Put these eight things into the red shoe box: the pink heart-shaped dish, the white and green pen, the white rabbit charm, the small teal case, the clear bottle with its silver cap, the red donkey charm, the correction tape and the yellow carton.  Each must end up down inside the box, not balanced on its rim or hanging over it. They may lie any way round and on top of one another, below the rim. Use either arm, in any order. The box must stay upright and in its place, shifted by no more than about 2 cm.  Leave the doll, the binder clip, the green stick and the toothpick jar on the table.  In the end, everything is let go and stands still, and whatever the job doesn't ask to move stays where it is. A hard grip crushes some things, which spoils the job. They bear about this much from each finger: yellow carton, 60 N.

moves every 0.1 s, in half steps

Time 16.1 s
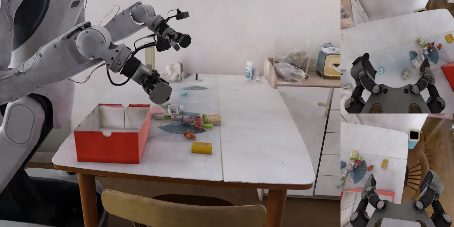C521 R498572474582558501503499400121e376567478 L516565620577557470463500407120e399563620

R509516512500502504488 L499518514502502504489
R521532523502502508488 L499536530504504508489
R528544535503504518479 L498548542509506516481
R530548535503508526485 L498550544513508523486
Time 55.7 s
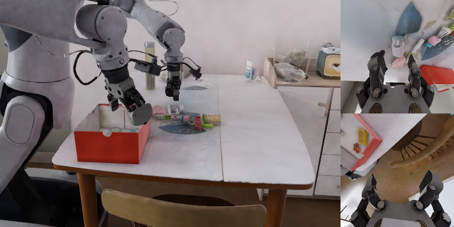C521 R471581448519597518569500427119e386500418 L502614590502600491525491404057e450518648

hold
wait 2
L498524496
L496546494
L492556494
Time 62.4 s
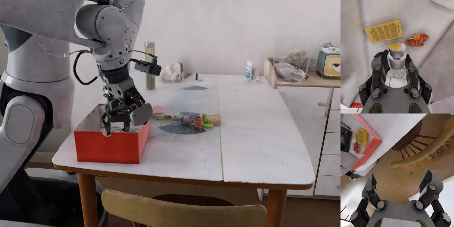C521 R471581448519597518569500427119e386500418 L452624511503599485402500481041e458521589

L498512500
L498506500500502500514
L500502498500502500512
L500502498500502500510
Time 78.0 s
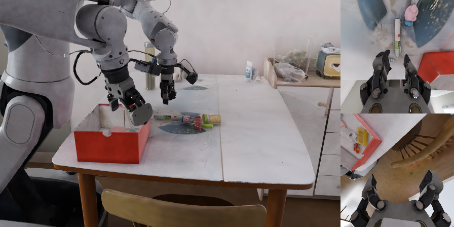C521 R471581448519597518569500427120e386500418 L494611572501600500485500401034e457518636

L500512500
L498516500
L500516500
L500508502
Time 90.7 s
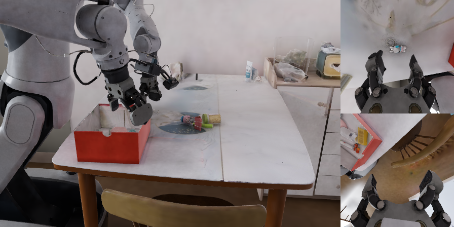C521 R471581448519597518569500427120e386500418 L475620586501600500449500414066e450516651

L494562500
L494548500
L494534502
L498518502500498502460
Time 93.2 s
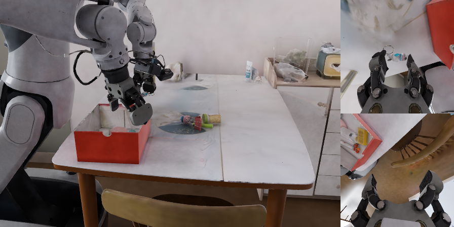C521 R471581448519597518569500427120e386500418 L469605574500600500439500421051e454513646

L477476441500524500490
L475478439500524500490
L475478439500524500490
L475480441500524500490
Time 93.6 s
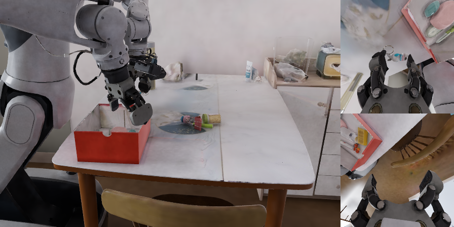C521 R471581448519597518569500427120e386500418 L464600562500600500426500432051e459512637

L477482439500524500490
L477484439500522500490
L477484439500522500490
L477486439500524500490
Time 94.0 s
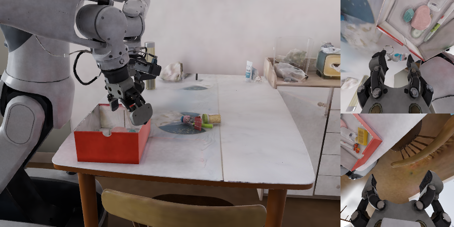C521 R471581448519597518569500427120e386500418 L459597549499600500416499445051e463511625

L477490437500524498490
L475494437500522498490e515482429
L475502439500522500490e511482426
L479508441502524500490
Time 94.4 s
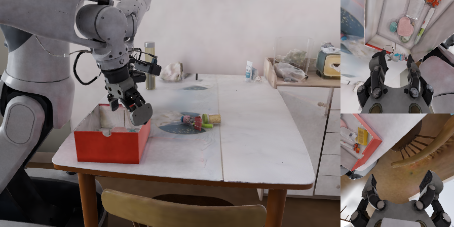C521 R471581448519597518569500427120e386500418 L454596536500600500408500460051e465510612

L480526447502522500490
L480540453500522500490
L485550471500520500490
L489550485502516500490e494512468
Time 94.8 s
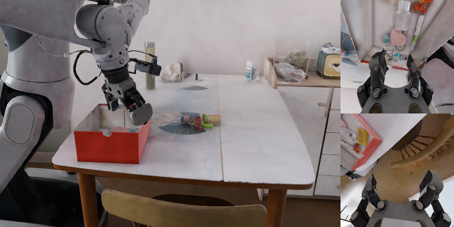C521 R471581448519597518569500427120e386500418 L451603528500600500403500474051e464512602

L494544496502512500490e495506478
L496534498500510500490
L500530500
L498530500502504500490
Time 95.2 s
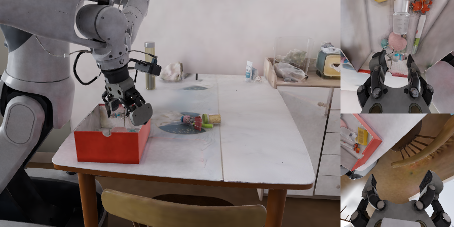C521 R471581448519597518569500427120e386500418 L451610527500600500402500480051e463514599

L496530500
L496528500500504502490
L496520502
L498516502
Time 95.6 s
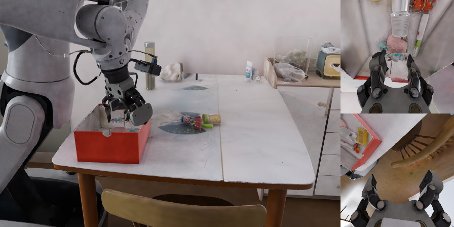C521 R471581448519597518569500427120e386500418 L451614527500600500402500482051e462516598

L498518500
L498518500
L498514500
L498514500
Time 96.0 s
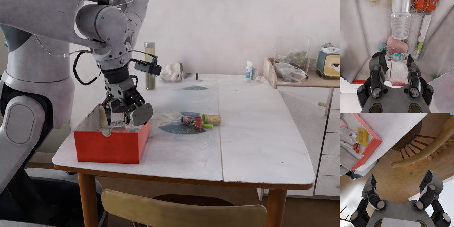C521 R471581448519597518569500427120e386500418 L451617527500600500402500482051e462518597

L498516500
L496516502
L496510502
L498506500500500500514
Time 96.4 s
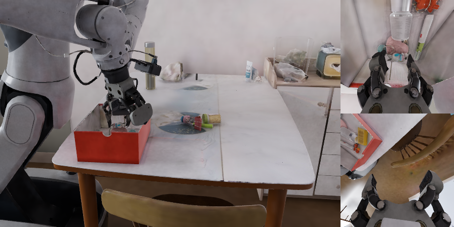C521 R471581448519597518569500427120e386500418 L451619527500600500402500482052e461519597

L498504500500500500512
L498504500500500500510
hold
hold
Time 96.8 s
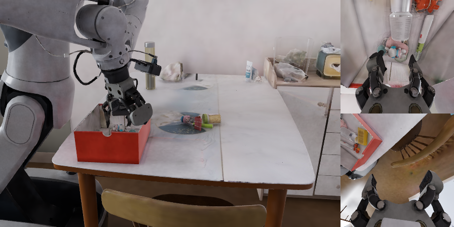C521 R471581448519597518569500427120e386500418 L450619527500600500402500482062e461519597

hold
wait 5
L500470504
L502440506
L513410515496500500500
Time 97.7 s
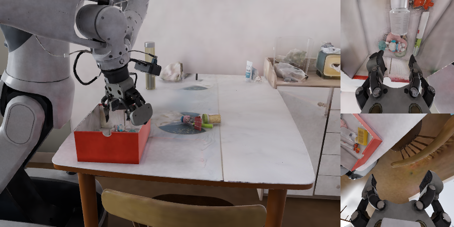C521 R471581448519597518569500427120e386500418 L450612529499600500402499482062e463515600

L519396527494500498500
L524406539492500498500
L522420543488502497500
L524438549490500498509
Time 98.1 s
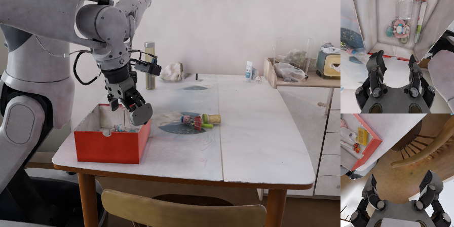C521 R471581448519597518569500427120e386500418 L454595537501600494402500482064e466505614

L522448547490500498509
L522456547490500498521
L524458549490500498517
L522468543492500498519
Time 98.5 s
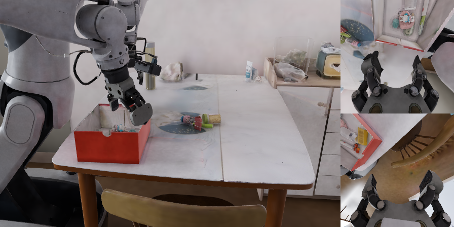C521 R471581448519597518569500427120e386500418 L458587547502599488402500482087e465499629

L518476533494500498511
L513482527496500500512
L513484523496500500508
L511484521496500498511
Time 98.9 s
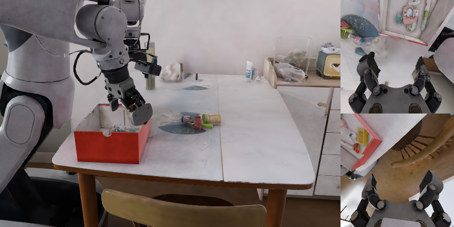C521 R471581448519597518569500427120e386500418 L461584553502599485402500482102e462497637

L511484523496500498508
L507490512e489504524
L507492512498500500507e491506520
L503494512498500502507
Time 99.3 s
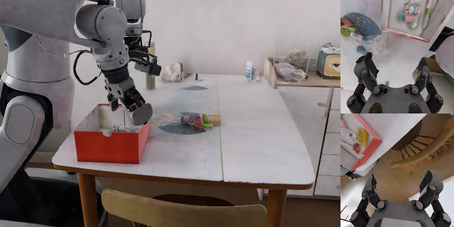C521 R471581448519597518569500427120e386500418 L463582556503599484402500482111e460497642

L505492514
L504494506
L504494506498500498506
L506492508498500498506
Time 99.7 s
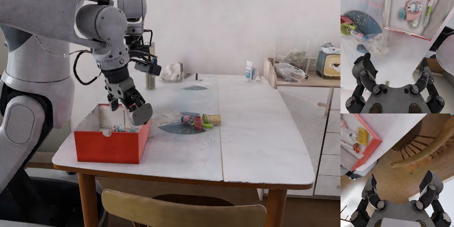C521 R471581448519597518569500427120e386500418 L463582558503599483402500482117e459496644

L505492512
L505494512
L504496508
L502498502
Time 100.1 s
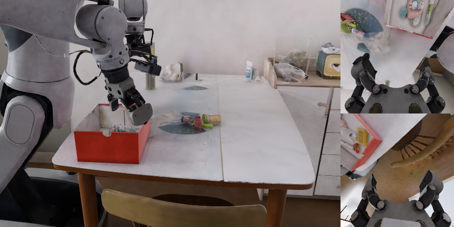C521 R471581448519597518569500427120e386500418 L464581560503598483402500482119e458496646

hold
hold
hold
hold
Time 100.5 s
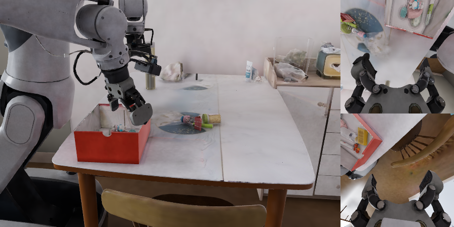C521 R471581448519597518569500427120e386500418 L464581560503598483402500482119e458495646

hold
hold
hold
hold
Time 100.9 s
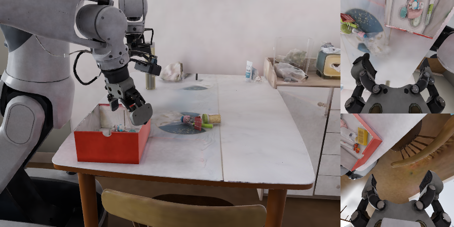C521 R471581448519597518569500427120e386500418 L464581560503598483402500482119e458495646

hold
hold
hold
hold
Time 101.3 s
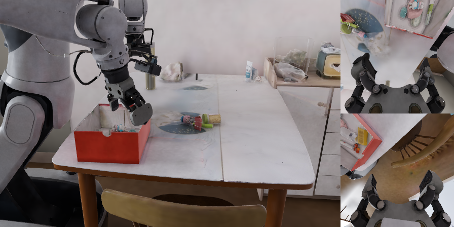C521 R471581448519597518569500427120e386500418 L464581560503598483402500482119e458495646

done
